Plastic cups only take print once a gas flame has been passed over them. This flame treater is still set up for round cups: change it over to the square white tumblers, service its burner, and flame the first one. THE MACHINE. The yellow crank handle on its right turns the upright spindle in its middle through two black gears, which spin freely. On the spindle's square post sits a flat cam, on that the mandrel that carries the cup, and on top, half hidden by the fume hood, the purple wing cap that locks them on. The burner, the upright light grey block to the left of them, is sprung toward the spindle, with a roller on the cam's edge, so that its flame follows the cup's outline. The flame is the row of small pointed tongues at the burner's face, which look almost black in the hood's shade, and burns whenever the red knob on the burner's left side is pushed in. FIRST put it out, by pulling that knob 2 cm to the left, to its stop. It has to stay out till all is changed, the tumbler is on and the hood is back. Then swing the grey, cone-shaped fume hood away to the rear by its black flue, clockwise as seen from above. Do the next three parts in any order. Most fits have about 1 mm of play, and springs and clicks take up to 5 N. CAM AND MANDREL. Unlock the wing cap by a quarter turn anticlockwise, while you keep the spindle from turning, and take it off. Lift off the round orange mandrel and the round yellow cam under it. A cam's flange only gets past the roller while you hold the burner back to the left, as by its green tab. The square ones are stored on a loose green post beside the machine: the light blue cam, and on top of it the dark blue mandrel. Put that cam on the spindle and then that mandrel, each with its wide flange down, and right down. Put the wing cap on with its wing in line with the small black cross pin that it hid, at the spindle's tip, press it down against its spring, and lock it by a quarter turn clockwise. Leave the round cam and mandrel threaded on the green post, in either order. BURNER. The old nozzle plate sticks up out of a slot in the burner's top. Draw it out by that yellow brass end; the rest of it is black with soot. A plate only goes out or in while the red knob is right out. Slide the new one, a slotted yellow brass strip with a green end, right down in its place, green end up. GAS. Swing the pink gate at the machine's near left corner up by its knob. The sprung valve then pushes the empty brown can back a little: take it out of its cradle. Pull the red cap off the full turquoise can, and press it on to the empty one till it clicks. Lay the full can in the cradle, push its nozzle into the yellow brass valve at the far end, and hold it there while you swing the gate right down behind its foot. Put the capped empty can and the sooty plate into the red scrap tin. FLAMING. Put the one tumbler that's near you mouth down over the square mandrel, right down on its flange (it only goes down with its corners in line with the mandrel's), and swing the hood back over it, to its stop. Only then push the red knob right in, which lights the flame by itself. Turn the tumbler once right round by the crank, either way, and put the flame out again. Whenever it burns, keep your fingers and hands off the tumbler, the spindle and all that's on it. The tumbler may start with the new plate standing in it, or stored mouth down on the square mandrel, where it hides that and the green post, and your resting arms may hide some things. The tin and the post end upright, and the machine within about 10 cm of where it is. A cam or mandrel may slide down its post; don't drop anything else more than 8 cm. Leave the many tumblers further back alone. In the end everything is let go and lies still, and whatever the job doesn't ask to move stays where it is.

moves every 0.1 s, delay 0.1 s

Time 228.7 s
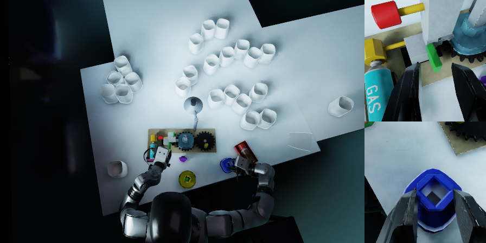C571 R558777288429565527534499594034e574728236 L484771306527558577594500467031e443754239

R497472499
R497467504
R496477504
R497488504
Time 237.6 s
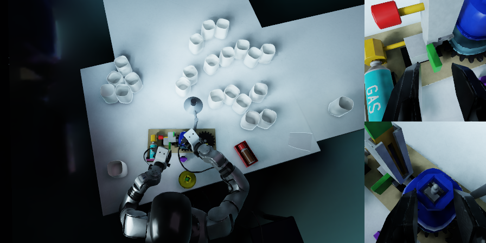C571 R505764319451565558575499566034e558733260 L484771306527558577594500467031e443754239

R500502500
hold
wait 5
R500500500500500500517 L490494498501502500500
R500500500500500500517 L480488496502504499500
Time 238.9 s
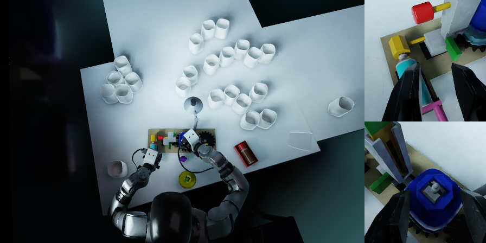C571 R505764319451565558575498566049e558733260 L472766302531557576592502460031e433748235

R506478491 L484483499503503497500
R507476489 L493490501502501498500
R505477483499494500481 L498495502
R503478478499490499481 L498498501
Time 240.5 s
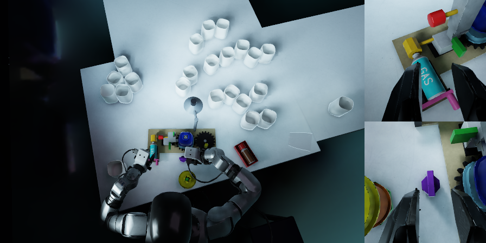C571 R506771294437577507509499600031e566723258 L466761301536555575590500457031e427743231

R502501500
hold
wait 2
R499505502
R496511503
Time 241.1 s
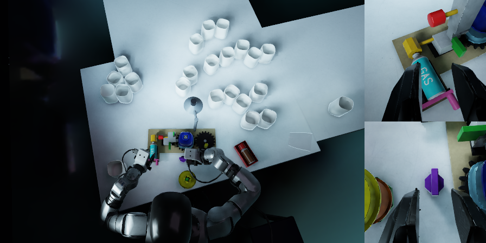C571 R506771294437577506508499600031e565724258 L466761301536555575590500457031e427743231

R495515505
R493515504500499501500
R496514504
R496514503
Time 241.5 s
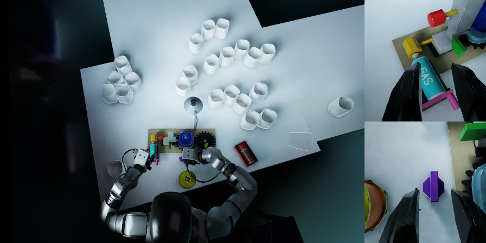C571 R504775295437577506507499600031e563726260 L466761301536555575590500457031e427743231

R496516501
R495516500
R496516500
R497511501
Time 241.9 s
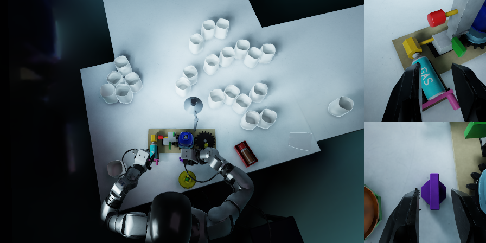C571 R502781296437577505507499600031e560729260 L466761301536555575590500457031e427743231

R499507500500501500469
R500503500500501500469
R500502499499500500484
R500502499499500500492
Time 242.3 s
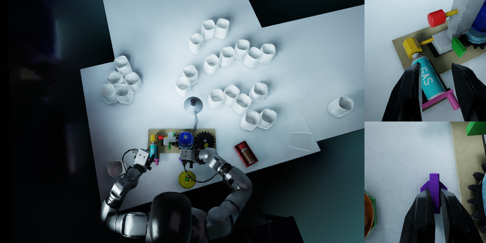C571 R502782296437577506507499600009e559730260 L466761301536555575590500457031e427743231

R500502499499500500492
R500501499500500500492
R500491499
R499480499
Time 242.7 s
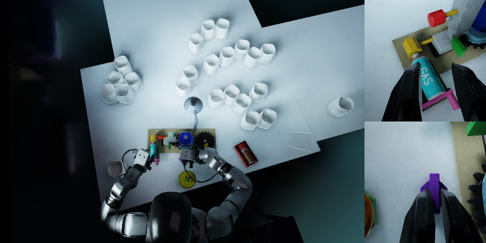C571 R502782296437577505507499600009e560729260 L466761301536555575590500457031e427743231

R499471499
R496465501
R497476501
R497487500
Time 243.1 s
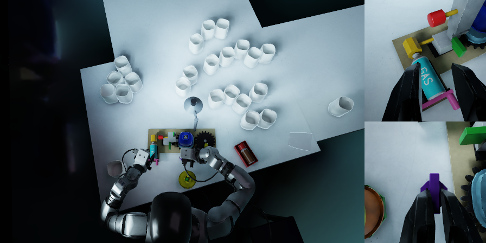C571 R502775295438578506508499600009e561727261 L466761301536555575590500457031e427743231

R498493501
R499494502
R499495503
R499495503
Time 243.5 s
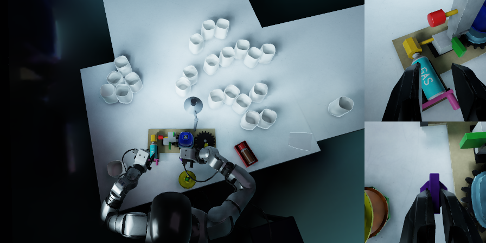C571 R502773295437578505507499600009e562726261 L466761301536555575590500457031e427743231

R499495502
R499497502
R499498501
hold
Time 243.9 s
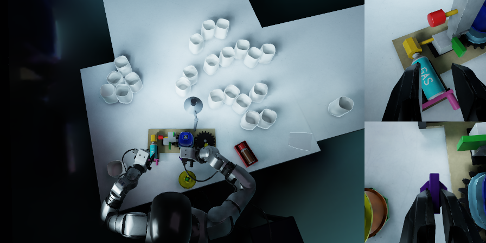C571 R502772296437577506508499600009e562725261 L466761301536555575590500457031e427743231

hold
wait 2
R501489505500503500492 L511501500502503501470
R502479510500506500492 L522502500504506502470
R503468514499508500492 L538512501509512505484
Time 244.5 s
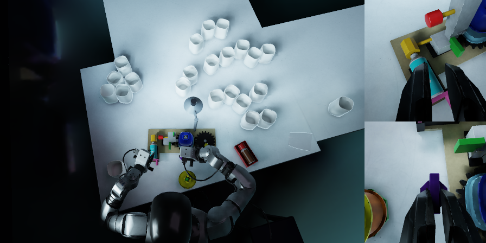C571 R502769297437577507510498600009e562724262 L469761301538554575589501454000e428744232

R505464516499510500492 L547522501511517507500
R505464516499510500492 L546527502512518508500
R505467516499509500492 L541528501511517508500
R506470519499506500492 L534525500509515507500
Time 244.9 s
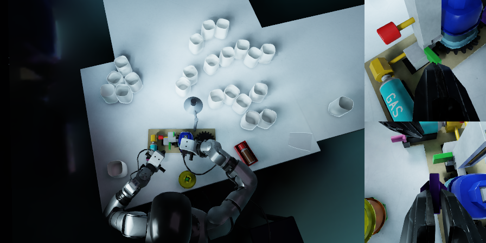C571 R502757303437577513519498598009e561719265 L482768302547549573579513440000e431746236

R508473522499504501492 L528521500508513505500
R509482524499499502492 L524519500507511504500
R509489526499494502492 L523517500507510504500
R509498527500490502492 L523516500507510504500
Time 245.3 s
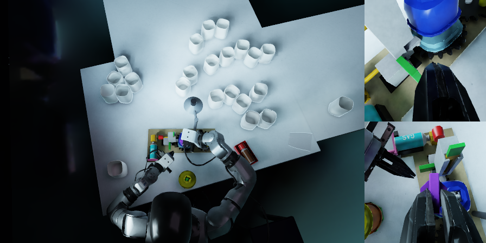C571 R503747311435575513518500598009e558713269 L493776303556545570568524430000e434748239

R509503526500488501492 L523515500506510504500
R510511518501492500492 L515510500504506503500
R509516511501497499492 L508505500502503502500
R506512504 L504501499
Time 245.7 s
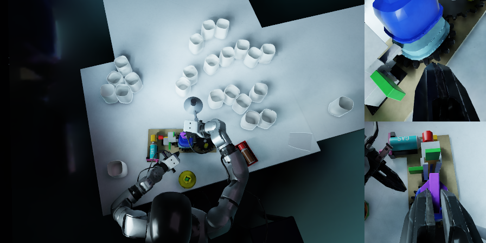C571 R505748318432573506508499600009e553713272 L497780303559545567561530427000e437750241

R503508501 L504499500
R504505500 L503498500
R503504499 L503498500
R502505499 L502498500
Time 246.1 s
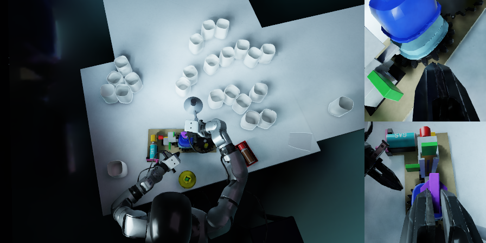C571 R505749319431573506507499600009e552714272 L498780303559545567561530427000e437750241

R503505499 L502498500
R502504499
R501502500
hold
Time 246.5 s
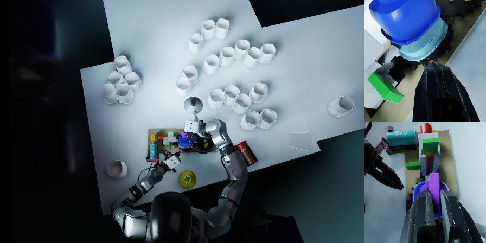C571 R505750318432573506507499600009e552714272 L498780303559544567561530426000e437750241

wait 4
R500502500
R500503500
R500505500500500499492
R499506500
R499506500
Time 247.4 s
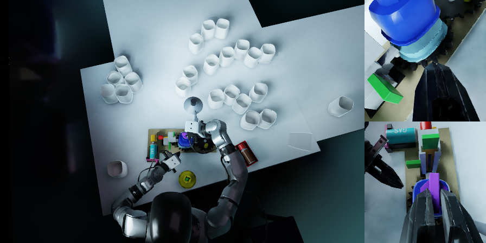C571 R505751318433574505508500600009e552714272 L498780303560544567560530426000e437750241

R499506500500499499492
R499506501
R499506501
R499504501
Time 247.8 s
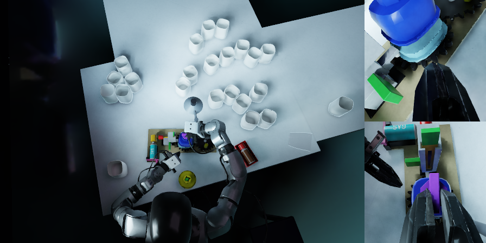C571 R505754319434575505508500600009e551715272 L498780303560544567560530426000e437750241

R499504500
R499505499
R499506499
R498506499
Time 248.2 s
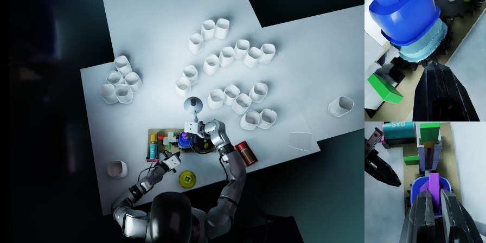C571 R505755318434575505507500600010e551716272 L498780303560544567560530426000e437750241

R499506500
R499506500
R499508500
R499509499
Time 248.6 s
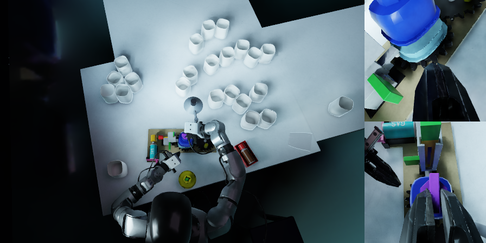C571 R505756319433574505507500600010e551716272 L498780303560544567560530426000e437750241

R499509499
R499510499
R499510500
R500500500
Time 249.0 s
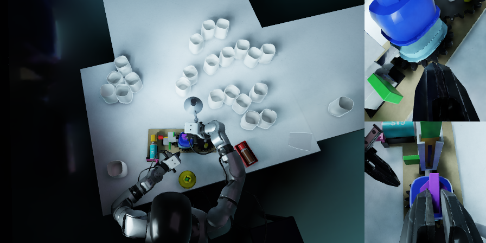C571 R505757318433574505506499600010e551717272 L498780303560544567560530426000e437750241

R500500500500500500492
hold
hold
hold
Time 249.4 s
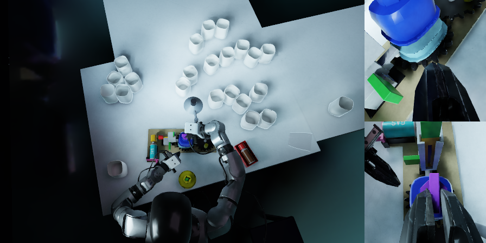C571 R505757319433574505506500600010e550717272 L498780303560544567560530426000e438750242

L503503502
R499502500 L506506503
R499503500 L506508504
R499502500 L504507503
R499503500499499500492 L504506503
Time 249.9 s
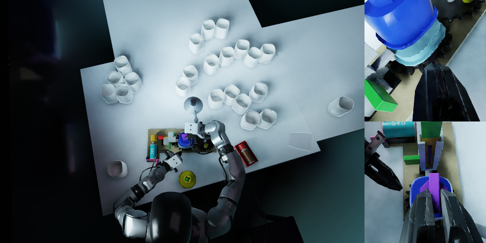C571 R505757319433574504506499600010e550717272 L501781304560544567561530426000e440751243

R499503500 L504506503
R499503500 L505506503
R499503499 L504506502
R499504499 L504505502
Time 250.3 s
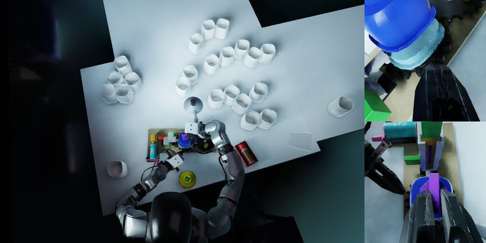C571 R505757319432573503505500600010e550717272 L502783305560544567561530426000e441751243

R499504499 L503504502
R499504499 L500504501
R498505499 L500503500
R498505499499507499492 L499503500
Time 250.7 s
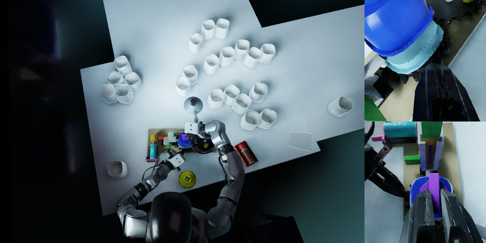C571 R505757319432573503505500600010e550717272 L504783306560544567561530426000e443752244

R499505499499515499492 L499503500
R498505499498521499492 L499503500
R498505499498522499492
R498505499498523499492
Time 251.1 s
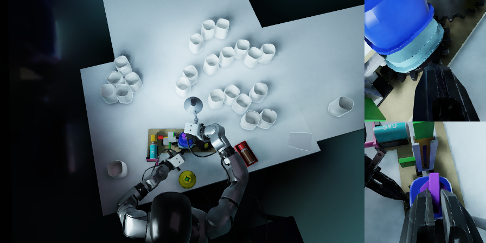C571 R505757319434574514521500598010e554718270 L503784306560544567561530426000e443752244

R498505499499523499492
R499505500499523499492
R499505500499523499492
R500505500499524499492
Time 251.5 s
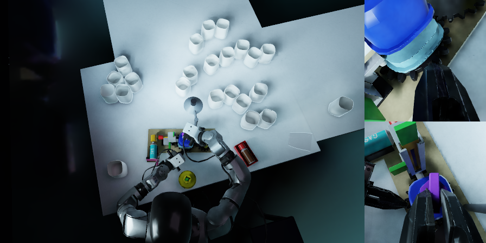C571 R505757319441575531546500589010e556720268 L503784306560544567560530426000e443752244

R502505500499524499492
R501505499498523499491
R501504499498523500492
R502505500498523500492
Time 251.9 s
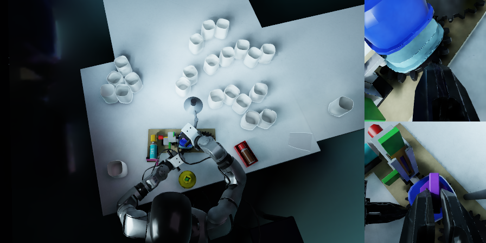C571 R505757319452576545569500573010e552726267 L503784306560544567560530426000e443752244

R502505499498523500492
R500504499498522500492
R502505499498523500492
R503505499498523500492
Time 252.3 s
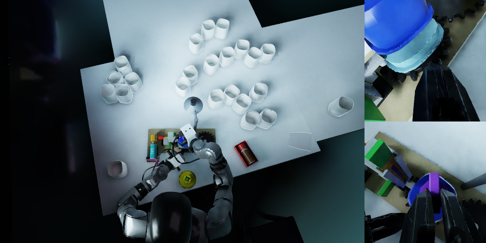C571 R505757319469576557587499549010e541735266 L503784306560544567560530426000e443752244

R502505499498523501492
R502505499497523500491
R502505498497523500491
R502505498497522500491e487506494
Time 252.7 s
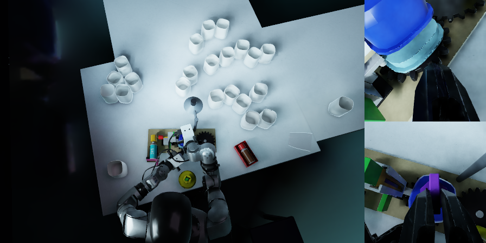C571 R505757320485576563597500523010e531739264 L503784306560544567560530426000e443752244

R499505497498522501491e492505494
R499505497498521500491
R499505497498522500491
R499503497498513499492
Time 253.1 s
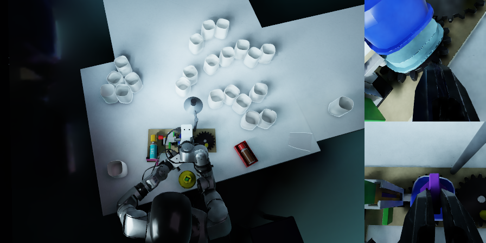C571 R505757320502577564600502495009e526741262 L503784306560544567560530426000e443752244

R500501498499504499492
R499500498499498499492
R498498498500496498492
R499497498500496498492
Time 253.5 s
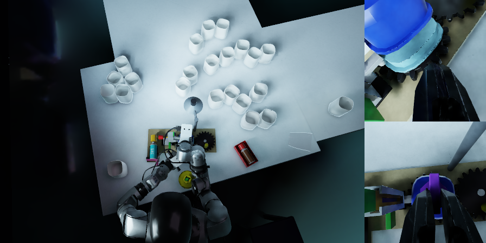C571 R506757319504578562600502491009e521740261 L503784306560544567560530426000e443752244

R499497498501497498492
R498497499501497498492
R498497499501498498492
R498497499501498498492
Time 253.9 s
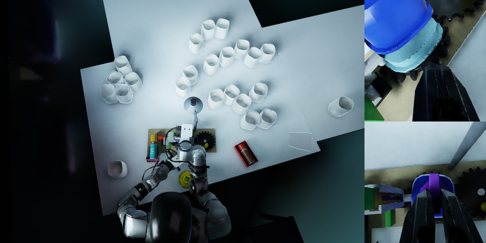C571 R506757319502579561600503492009e519740261 L503784306560544567560530426000e443752244

R498497499502498497492
R498497500502498497492
R498497500502498497492
R498497499502498498492
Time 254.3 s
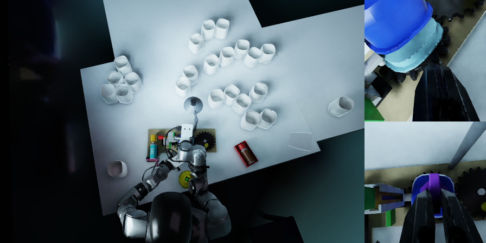C571 R506757319502579561600503492009e519740261 L503784306560544567560530426000e443752244

R497497499502498498522
R497497499502498498522
R497497500501498498516
R495497500
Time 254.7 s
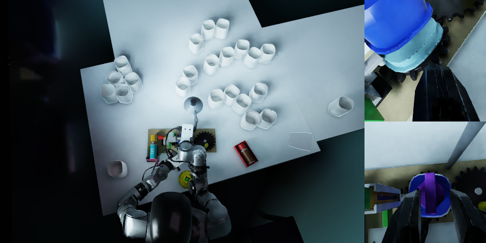C571 R507757319504579561600501492029e519740261 L503784306560544567560530426000e443752244

R495497500
R496497500
R497498501
hold
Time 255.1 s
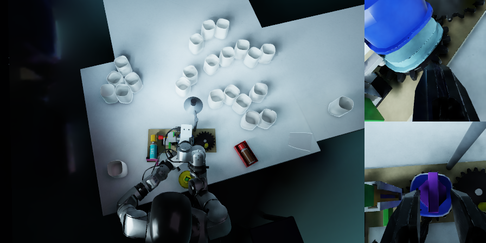C571 R506757319504578562600500494029e519740261 L503784306560544567560530426000e443752244

hold
R500496499504496500500 L494493496
R500492498507491501500 L489486493
R499489497510486501500 L487480490500500498500
